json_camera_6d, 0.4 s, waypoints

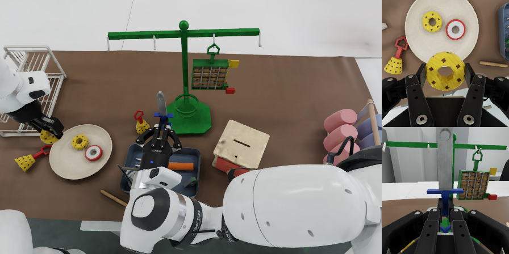R -79 -15 739, 13 -85 51, 99 11 -8, 12. L -412 17 738, 4 50 86, 94 27 -20, 59. Camera 856, 0 -52 -85
{"right": {"position": [-0.079, -0.015, 0.739], "rotation": [-0.010, -0.518, -0.855, 0.991, 0.108, -0.076], "gripper": 0.012}, "left": {"position": [-0.412, 0.017, 0.738], "rotation": [0.331, -0.822, 0.464, 0.943, 0.269, -0.197], "gripper": 0.059}}

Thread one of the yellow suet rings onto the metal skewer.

{"right": {"position": [-0.079, -0.015, 0.739], "rotation": [-0.010, -0.518, -0.856, 0.991, 0.107, -0.077], "gripper": 0.000}, "left": {"position": [-0.381, -0.061, 0.629], "rotation": [0.128, -0.840, 0.528, 0.992, 0.107, -0.070], "gripper": 0.059}}
